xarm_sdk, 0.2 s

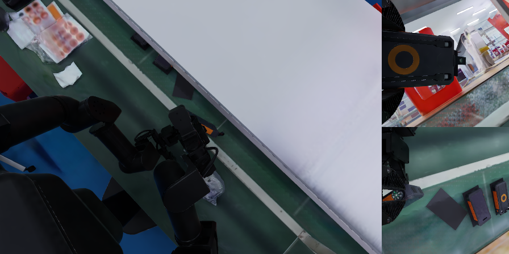R 358 31 228, 28 48 -83, 94 -32 14, 16. L 394 14 144, 94 -32 12, 27 48 -83, 85. Camera 278 -67 944, 10 10 -99, 70 -71 0
right.set_servo_cartesian([357.7, 30.7, 227.6, 170.6, -33.0, 76.4])
right.set_gripper_position(126)
left.set_servo_cartesian([394.4, 13.9, 144.0, -81.6, 32.6, -104.3])
left.set_gripper_position(684)

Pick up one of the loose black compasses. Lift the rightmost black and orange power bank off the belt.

right.set_servo_cartesian([360.3, 35.1, 216.1, 171.0, -32.7, 76.2])
right.set_gripper_position(1)
left.set_servo_cartesian([394.5, 14.0, 144.1, -81.5, 32.6, -104.4])
left.set_gripper_position(348)
